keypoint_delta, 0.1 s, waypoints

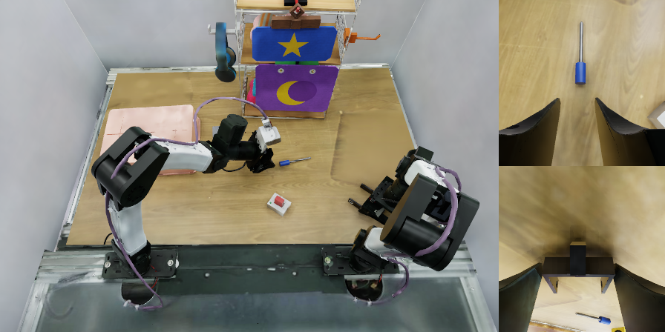R 350 844 342, 0 100 0, -69 0 -72, 82. L 47 803 476, 84 48 25, 29 0 -96, 40. Camera 861, -2 87 49, 100 2 0

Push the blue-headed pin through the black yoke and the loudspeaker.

R500501500502500503495500497 L500500501498500502502500494
